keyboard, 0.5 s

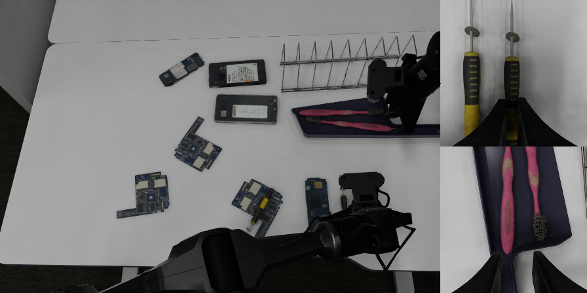R 297 754 425, -12 99 12, 17 -10 98, 25. L 226 844 219, 15 93 34, 99 -15 -2, 9. Camera 858, -7 91 42, 100 8 0

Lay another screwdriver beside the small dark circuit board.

L> f1 w1 x7
